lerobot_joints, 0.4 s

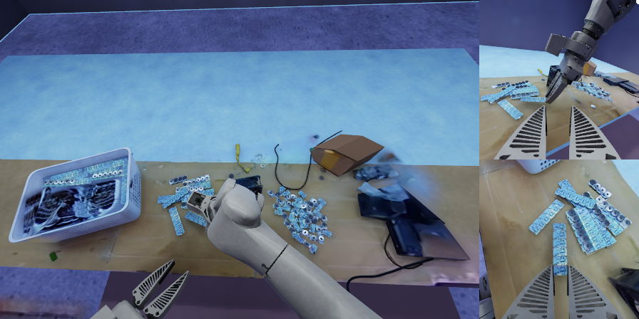R joints -4 2 -70 -51 15 -63 47, 586 124 38, 12 31 -94, 93 -36 0, 25. L joints 112 18 -21 -139 -26 34 -31, 436 184 131, 78 -51 -36, -47 -86 19, 45. Camera 394 -9 759, 52 6 -85, 4 -100 -4
{"right_j1.pos": -4.1, "right_j2.pos": 2.4, "right_j3.pos": -70.1, "right_j4.pos": -51.3, "right_j5.pos": 15.3, "right_j6.pos": -63.1, "right_j7.pos": 46.6, "right_grip.pos": 21, "left_j1.pos": 112.1, "left_j2.pos": 17.5, "left_j3.pos": -21.1, "left_j4.pos": -138.7, "left_j5.pos": -26.0, "left_j6.pos": 33.9, "left_j7.pos": -31.3, "left_grip.pos": 37}

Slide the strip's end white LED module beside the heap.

{"right_j1.pos": -1.0, "right_j2.pos": -7.2, "right_j3.pos": -74.9, "right_j4.pos": -63.2, "right_j5.pos": 15.0, "right_j6.pos": -63.4, "right_j7.pos": 53.9, "right_grip.pos": 0, "left_j1.pos": 101.8, "left_j2.pos": 26.1, "left_j3.pos": -16.6, "left_j4.pos": -127.4, "left_j5.pos": -24.2, "left_j6.pos": 30.1, "left_j7.pos": -39.0, "left_grip.pos": 38}
